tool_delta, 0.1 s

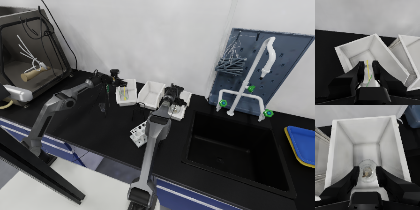R 132 664 730, 23 85 48, 89 0 -45, 39. L -265 625 901, 40 69 61, 91 -19 -37, 18. Camera 746, 0 68 73, 100 0 0

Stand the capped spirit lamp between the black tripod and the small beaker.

R500500500500500500499 L502503503500500501501
